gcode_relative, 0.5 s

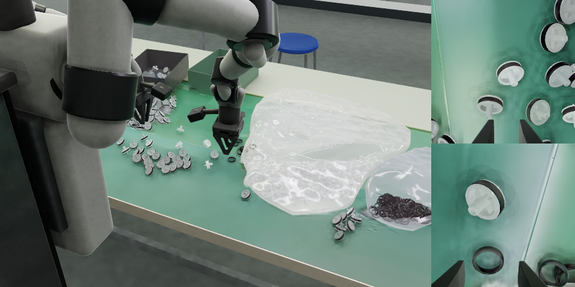R 452 -139 38, 0 2 -100, 99 14 0, 31. L 421 108 85, 0 -18 -98, -100 4 -1, 14. Camera -441 -506 692, 76 34 -55, 41 -91 0

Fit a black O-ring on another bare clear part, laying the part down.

T1 G91 G1 X-0.7 Y-0.5 Z-3.4 A0.0 B-0.1 C-0.2 S32.2
T2 G91 G1 X0.0 Y0.0 Z0.0 A0.0 B0.0 C0.0 S15.1
